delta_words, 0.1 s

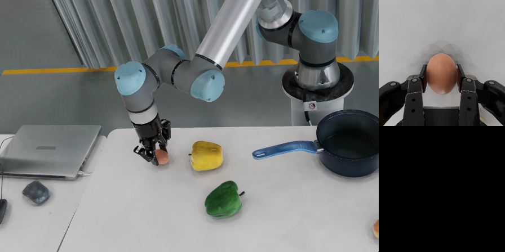R -264 883 827, 0 100 1, 59 0 81, 41. Camera 904, -14 68 72, 98 19 0

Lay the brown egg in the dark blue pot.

R up 18 near 1 tipaway 0 close 40
